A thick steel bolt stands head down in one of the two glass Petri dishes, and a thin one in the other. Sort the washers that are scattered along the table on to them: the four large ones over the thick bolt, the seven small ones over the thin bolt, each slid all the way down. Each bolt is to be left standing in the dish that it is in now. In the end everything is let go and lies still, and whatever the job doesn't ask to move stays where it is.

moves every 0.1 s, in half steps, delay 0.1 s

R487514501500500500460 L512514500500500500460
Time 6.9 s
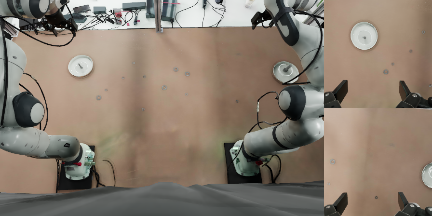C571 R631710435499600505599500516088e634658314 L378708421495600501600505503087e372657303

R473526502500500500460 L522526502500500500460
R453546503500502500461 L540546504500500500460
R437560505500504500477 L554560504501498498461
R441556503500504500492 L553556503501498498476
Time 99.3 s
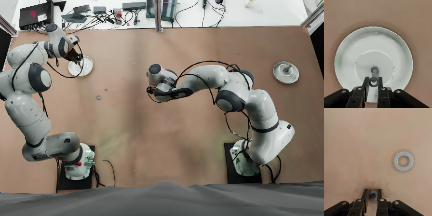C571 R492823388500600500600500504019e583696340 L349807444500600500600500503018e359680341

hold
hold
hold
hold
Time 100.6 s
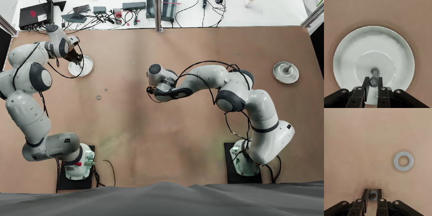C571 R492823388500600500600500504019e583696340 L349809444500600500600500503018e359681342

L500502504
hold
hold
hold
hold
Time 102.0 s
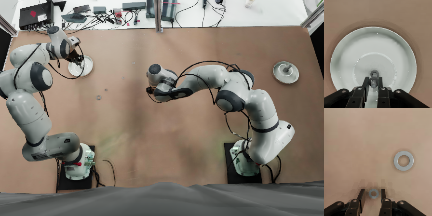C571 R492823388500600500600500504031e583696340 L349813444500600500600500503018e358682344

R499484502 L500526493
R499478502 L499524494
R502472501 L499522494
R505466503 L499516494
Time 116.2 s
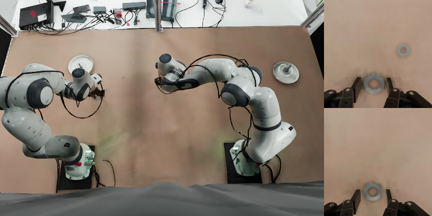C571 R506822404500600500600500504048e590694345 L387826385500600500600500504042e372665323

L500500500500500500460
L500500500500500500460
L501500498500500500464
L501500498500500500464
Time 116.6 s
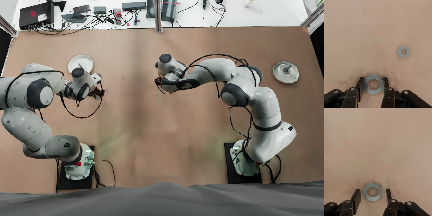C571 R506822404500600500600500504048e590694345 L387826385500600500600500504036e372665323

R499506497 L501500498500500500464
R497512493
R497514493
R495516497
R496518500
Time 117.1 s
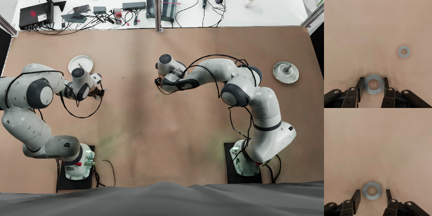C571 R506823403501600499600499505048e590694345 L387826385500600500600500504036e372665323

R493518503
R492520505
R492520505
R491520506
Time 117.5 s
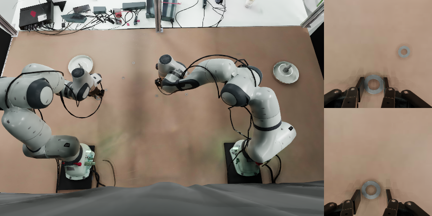C571 R507823402501600499600499505048e590695345 L387826385500600500600500504036e372665323

R491520506
R490520508
R490518508
R489516510
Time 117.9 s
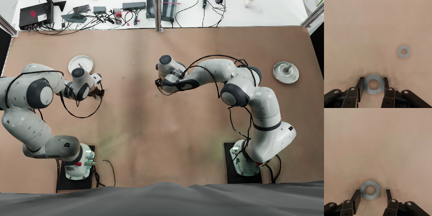C571 R507824402501600498600499505048e590695345 L387826385500600500600500504036e372665323

R489516510
R489514510
R489514510
R490514508
R493510507
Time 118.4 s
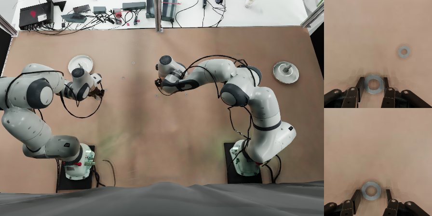C571 R506825402500600499600500505048e589695345 L387826385500600500600500504036e372665323

R495506508
R495502508
R496502507
R497502505
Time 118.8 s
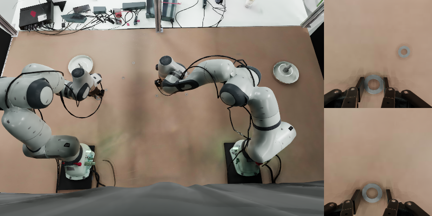C571 R506826403500600499600501505048e589696345 L387826385500600500600500504036e372665323

hold
hold
hold
hold
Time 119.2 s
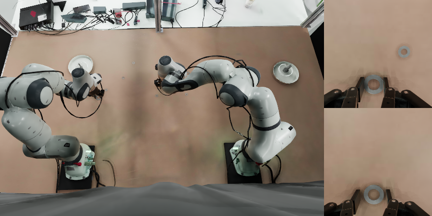C571 R505826403499600500600501505048e589696345 L387826385500600500600500504036e372665323

hold
hold
hold
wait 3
R503498499 L501494498
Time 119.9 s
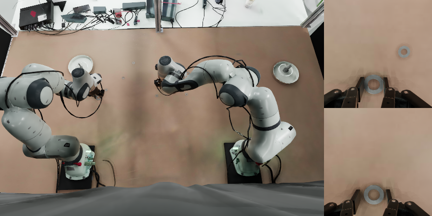C571 R505826403500600500600500504048e589697345 L387826385500600500600500504036e372665323

R503494499 L501488498
R501492498500502500460 L501476498
R501492498500502500460 L504464498
R501492498500502500460 L514452497
R503494495500500500464 L525438497
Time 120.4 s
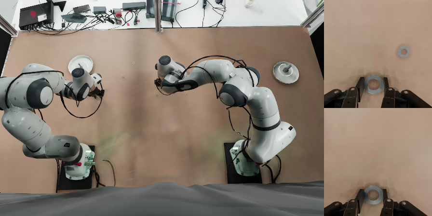C571 R505826404500600500600500504036e589696345 L387826385500600500600500504036e372665323

R502478497500500500464 L543430496
R505462496500500500464 L558426494
R526442500 L569434492
R547422504 L576442489
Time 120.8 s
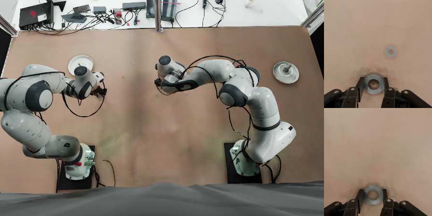C571 R505825404500600500600500504036e589695345 L394821386500600501600500503036e374663320

R553422503 L562452488
R577430502 L554460489
R593444495 L547464490
R607456492496496502490 L546466491
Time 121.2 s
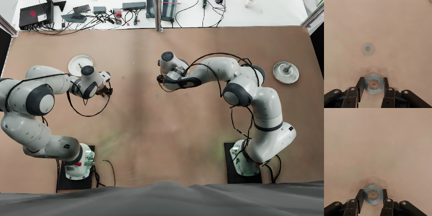C571 R511818407501600502600499502036e592691344 L403819385500600501600500503036e377663318

R590462489496494502490 L538468493
R587466489497494505490 L542470494
R587466489497494508490 L544472495
R593468488497496508490 L551474495
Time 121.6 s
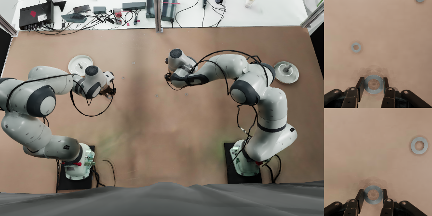C571 R526816410504600501600496502036e599685343 L410818384500600501600500503036e379663317

R581470488497496508490 L544476495
R584468487497496508490 L545478496
R586468488497496508490 L544480497
R592466490497496508490 L549484498
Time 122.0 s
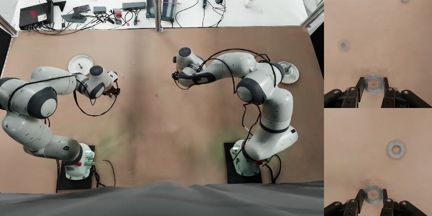C571 R537816411504600501600496503036e604681342 L416817384501600501600499504036e380663317

R579468488497498508490 L543486499
R582468491499498509490 L546486499
R586468491499498509490 L546486499
R593468493499498509490 L550486499
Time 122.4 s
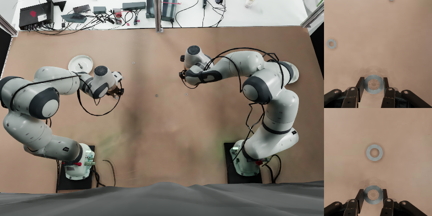C571 R551814413504600500600496503036e610677341 L424817383501600501600499504036e382663318

R582470491500498507490 L542486501
R584468492500498507490 L545486500
R585470493500496507490 L545486500
R591470494500496507490 L549484501
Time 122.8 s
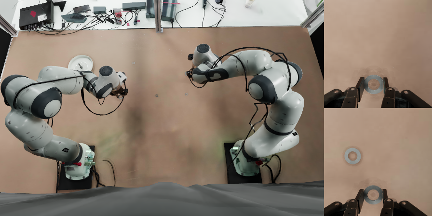C571 R563814415504600500600496503036e615674339 L430817383501600501600499504036e384664319

R578470493502498508490 L542484501
R583470493502498508490 L545484500
R585470493502498508490 L547484501
R591470494500498507490 L552484500
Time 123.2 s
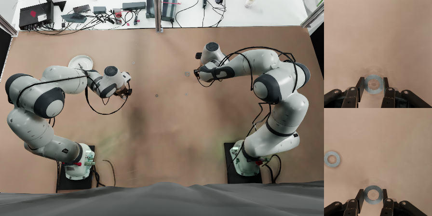C571 R574813417504600500600496503036e619672338 L436817383501600501600499504036e386665321

R578470493502498508490 L545484500
R580470494502498508490 L545484500
R581470495502498508490 L547484501
R590470496503498507490 L551482502
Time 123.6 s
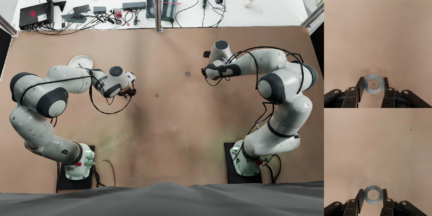C571 R588812419503600499600497503036e624670337 L443817383501600501600499504036e389667322

R577472495503498507490 L544482502
R577472495503498507490 L547482501
R580472494502498508490 L548482500
R586472495502498508490 L552482500
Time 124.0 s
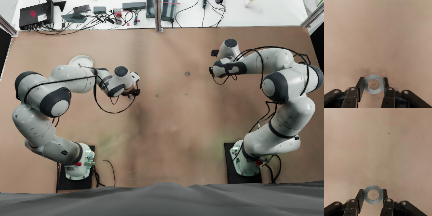C571 R599811421504600499600496503036e627669336 L449817382501600501600499504036e391668323

R574472495503498507490 L545482500
R577472495503498507490 L547482501
R577472495503498507490 L548482502
R586472495505498508490 L554482501
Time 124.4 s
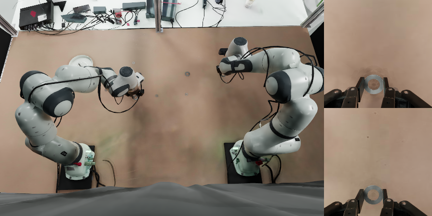C571 R611810423503600498600497503036e631668335 L456817382501600501600499504036e394670325

R574472492503498507490 L547480501
R575472493503498507490 L548480500
R577472495503498507490 L549480501
R583470496503498507490 L554480501
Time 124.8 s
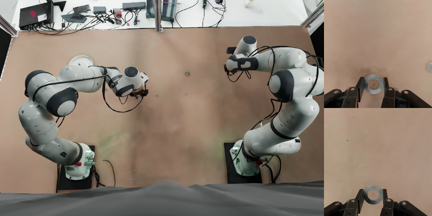C571 R624810424503600499600497503036e634668335 L462818382501600501600499504036e396672326

R570470495503498507490 L547480501
R572470499503498507490 L548480502
R573470501503498507490 L549478501
R581470504502498508490 L554478501
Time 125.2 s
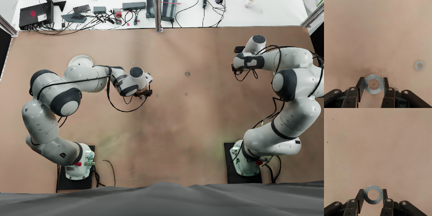C571 R636809425504600499600496503036e637668334 L469818382501600501600499504036e399674327

R569470504502498508490 L547478501
R572472506502498508490 L549478501
R573474509503498507490 L551478502
R579476510503498507490 L556476502
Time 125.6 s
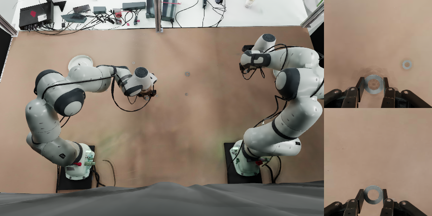C571 R650807427503600499600497503036e641668334 L476818381501600501600499504036e402676328

R565480510502498508490 L548476502
R568482512502498508490 L548476502
R571486515502498508490 L550476503
R581488518502498508490 L554476504
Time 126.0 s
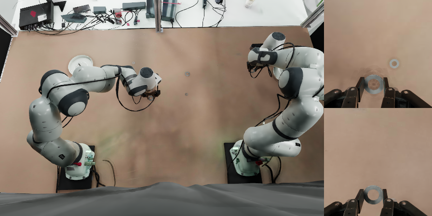C571 R662805428504600499600496503036e644668334 L483818381501600501600499504036e406679329

R567490517502498508490 L548476502
R569490518502498508490 L551476502
R571488519502496508490 L551476502
R580488520502496508490 L556474502
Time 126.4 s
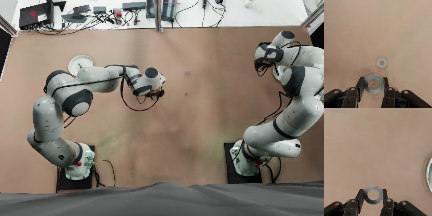C571 R675804429504600499600496503036e648670336 L490818381501600501600499504036e409681330

R566488519502498508490 L547474504
R570488521502498508490 L550474503
R571488522504498509490 L552476504
R579486524504496509490 L556476505
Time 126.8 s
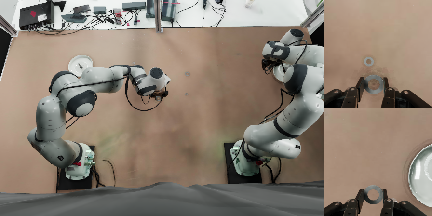C571 R687803431504600498600496503036e652672338 L496819380500600500600500504036e412684331

R567488521504498509490 L549476505
R571488522505498508490 L549480505
R573488523505498508490 L549482505
R581486526505496508490 L553482506
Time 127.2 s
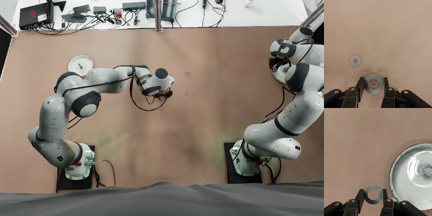C571 R699803433504600498600496502036e656675340 L503820380500600500600500504036e415688331

R568488524504496509490 L546480506
R572488525504496509490 L543484506
R574490526505498510490 L538486508
R582488528506498509490 L538490508
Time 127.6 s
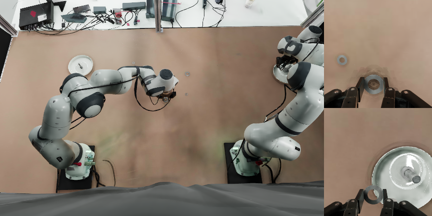C571 R711802434504600497600496503036e660679342 L508822380500600500600500504036e419692332

R569490525506496509490 L531486508
R565494525506496509490 L526488507
R555496526506496509490 L521486508
R549498524506496509490 L516484508
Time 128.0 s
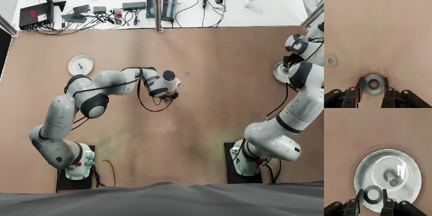C571 R721802436504600498600496502036e664683344 L511824380500600500600500504036e421695333

R542496524506496509490 L515482507
R535496523506496509490 L515480507
R523492520506496509490 L512478508
R515496517506496509490 L510482506
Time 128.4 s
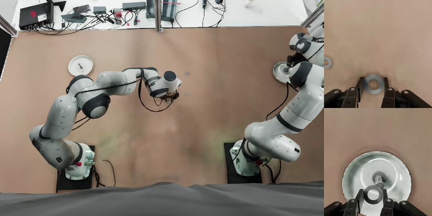C571 R728803437504600497600496502036e668687346 L513826380500600500600500504036e422697333

R509500515506496509490 L508484505
R506504513506496509490 L507486504
R506504513506498509490 L507490504
R507506512506498509490 L507492504
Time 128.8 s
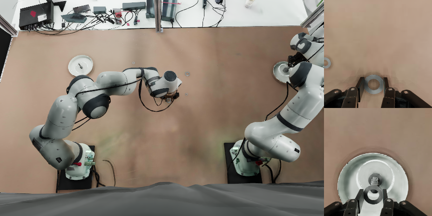C571 R730805438504600497600497503036e669689347 L513826380500600501600500504036e422697333

R507502512507496507490 L507494504
R504498512507496507490 L507494504
R501492513507496507490 L507494504
R501488513507496507490 L507494504
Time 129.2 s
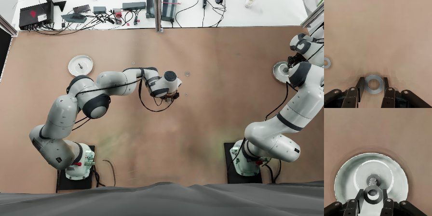C571 R731807438503600496600497502036e670691348 L513826380500600501600500504036e422697333

R501486513507496507490 L507494504
R500486512507496507490 L507494504
R499488509507498507490 L507494504
R500492504504498505490 L507494504
